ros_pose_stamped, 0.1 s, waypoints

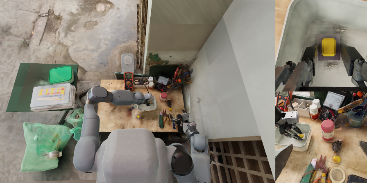R 295 -320 260, 78 25 -58, 29 -96 -2, 101. L 438 -149 24, 14 -38 -91, -94 -34 0, 34. Camera 60 -19 1337, 35 -1 -94, -2 -100 0
right_pose: {position: {x: 0.2947, y: -0.3195, z: 0.2595}, orientation: {x: -0.880, y: -0.127, z: -0.452, w: 0.074}}
right_gripper: {position: 0.1014}
left_pose: {position: {x: 0.4377, y: -0.1491, z: 0.0239}, orientation: {x: 0.802, y: -0.560, z: 0.169, w: 0.118}}
left_gripper: {position: 0.0338}

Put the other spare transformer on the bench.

left_pose: {position: {x: 0.4384, y: -0.1475, z: 0.0244}, orientation: {x: 0.804, y: -0.558, z: 0.168, w: 0.117}}
left_gripper: {position: 0.0000}
